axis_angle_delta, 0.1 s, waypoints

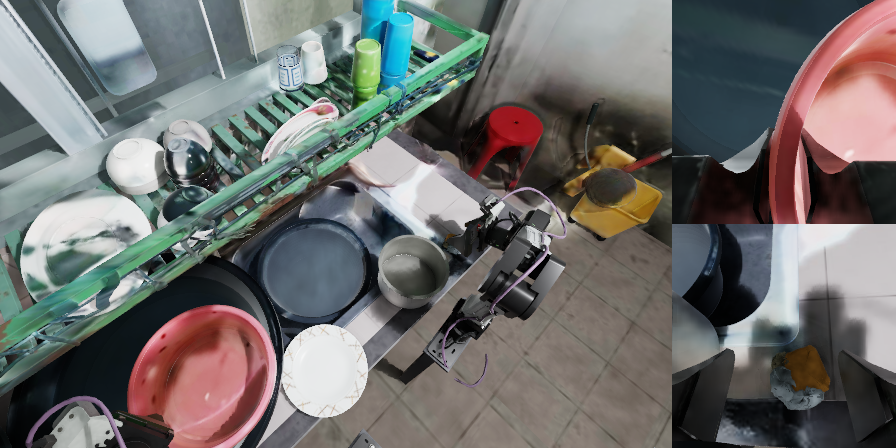R 161 -445 101, 93 -3 -36, -8 -99 -12, 86. L 322 392 285, 75 -9 -66, 10 -97 24, 19. Camera 72 188 966, 37 -39 -84, -73 -68 0

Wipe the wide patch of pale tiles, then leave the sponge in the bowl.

right position: -0.5 -0.9 -1.3; rotation: -0.98 -0.21 -0.01 6.0; gripper: 8.7
left position: 0.0 0.0 0.0; rotation: -0.26 0.15 -0.95 0.8; gripper: 0.0
